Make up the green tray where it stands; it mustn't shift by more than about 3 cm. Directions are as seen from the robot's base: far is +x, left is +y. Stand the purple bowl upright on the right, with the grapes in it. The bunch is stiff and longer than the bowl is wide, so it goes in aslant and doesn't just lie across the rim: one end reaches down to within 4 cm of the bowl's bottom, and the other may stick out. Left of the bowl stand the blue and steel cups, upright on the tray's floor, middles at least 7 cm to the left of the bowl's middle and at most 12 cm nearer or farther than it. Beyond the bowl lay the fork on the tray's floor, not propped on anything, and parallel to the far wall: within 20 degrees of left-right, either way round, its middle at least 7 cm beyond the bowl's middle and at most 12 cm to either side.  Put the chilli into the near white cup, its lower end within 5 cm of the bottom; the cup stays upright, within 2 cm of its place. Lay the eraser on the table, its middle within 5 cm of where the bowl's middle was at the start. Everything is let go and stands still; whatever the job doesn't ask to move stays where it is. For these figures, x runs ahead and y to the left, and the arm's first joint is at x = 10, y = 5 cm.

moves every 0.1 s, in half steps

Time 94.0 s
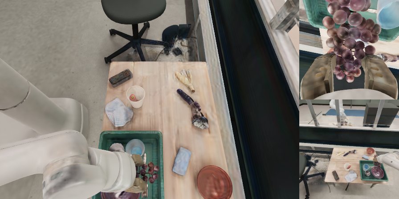C563 R496646253552586501515492401079e383530256

R483584403504512494490
R488596448504506498490
R489602478
R494598500
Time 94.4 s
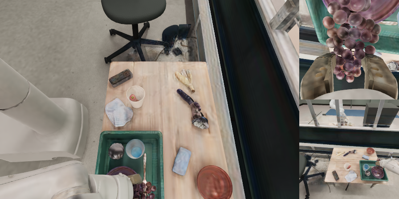C563 R494662243554584500510493401079e387537250

R496592504
R496570504
R496550504
R498524504500498500522
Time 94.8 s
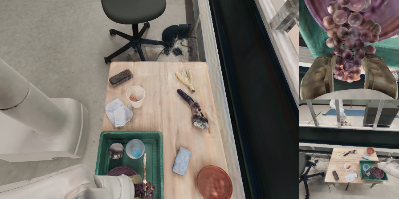C563 R494676243553585500511494401080e394544246

R498508504500500500522
R498502504500500500518
R496502502
hold
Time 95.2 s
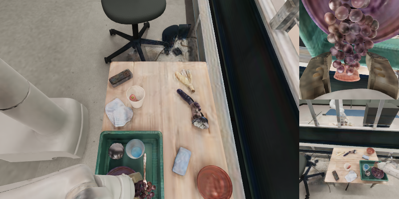C563 R494677243553585500511493401099e394544246

hold
hold
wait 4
R492484500
R484470500
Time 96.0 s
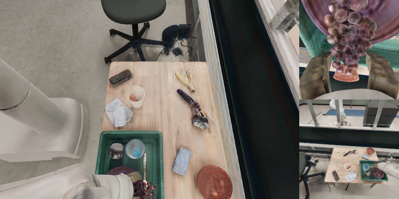C563 R492675243553585501511494401099e393542247

R474442499
R464422499500500502500
R490396498499500518500
R522380499499500532500
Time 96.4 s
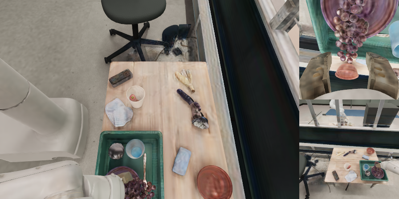C563 R487660243543590501512495401099e386534252

R554378508501500532500
R552392508501500532500
R542424507501498524500
R534450507502498514500
